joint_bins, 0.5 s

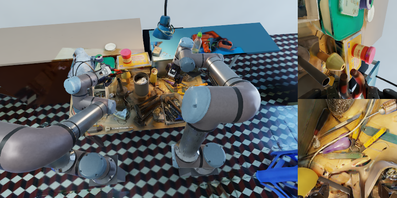R joints 84 -79 105 -110 -80 -122, 523 -171 141, -8 19 -98, -90 -44 -1, 87. L joints 75 -92 135 -189 -107 82, 532 208 259, 68 -50 -54, 61 -3 79, 43. Camera -118 30 1006, 50 -3 -86, -8 -100 -1

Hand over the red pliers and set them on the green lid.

133 130 133 107 106 133 255 136 135 113 153 125 93 8
